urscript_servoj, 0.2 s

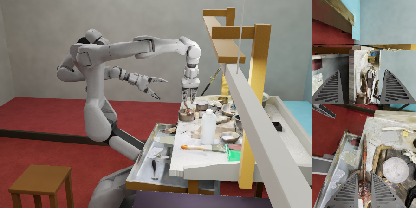R joints 21 -20 -106 -79 42 -40 68, 537 29 300, -5 25 -97, 98 19 0, 35. L joints 152 -17 -14 -163 -99 20 24, 369 255 294, 94 -2 -34, 34 0 94, 119. Camera 515 -1769 938, -9 94 -34, 100 9 0
servoj([0.3688, -0.3490, -1.8480, -1.3751, 0.7304, -0.6922, 1.1799]) # right
rq_move(181) # right
servoj([2.6589, -0.2904, -0.2373, -2.8379, -1.7195, 0.3527, 0.4237]) # left
rq_move(2) # left

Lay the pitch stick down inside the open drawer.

servoj([0.3692, -0.3485, -1.8473, -1.3781, 0.7306, -0.6893, 1.1807]) # right
rq_move(183) # right
